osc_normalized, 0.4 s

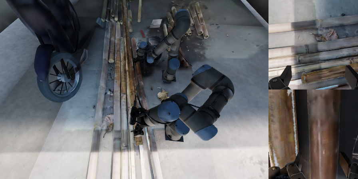R 395 -468 121, 15 3 -99, -97 -18 -16, 66. L 375 388 526, 48 -1 -88, 1 -100 1, 88. Camera 355 541 1191, 4 -50 -86, -100 -9 0

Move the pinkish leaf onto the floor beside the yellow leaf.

[-0.025, 0.015, -0.038, 0.002, -0.003, 0.010, -0.51, 0.000, 0.000, 0.000, 0.000, 0.000, 0.000, -1.00]
